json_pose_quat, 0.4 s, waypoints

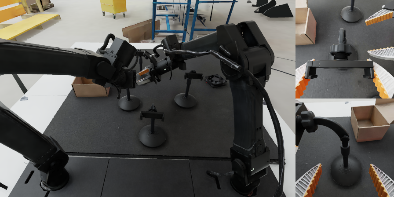R 397 42 168, 4 86 -51, 100 -6 -1, 70. L 328 109 196, 76 -2 -65, -3 -100 -1, 73. Camera -207 -4 561, 76 2 -65, 2 -100 0
{"right": {"position": [0.397, 0.042, 0.168], "rotation": [0.342, -0.636, -0.594, -0.355], "gripper": 0.070}, "left": {"position": [0.328, 0.109, 0.196], "rotation": [0.003, 0.908, -0.014, 0.419], "gripper": 0.073}}

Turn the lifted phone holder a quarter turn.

{"right": {"position": [0.398, 0.094, 0.135], "rotation": [0.391, -0.552, -0.673, -0.298], "gripper": 0.056}, "left": {"gripper": 0.058}}
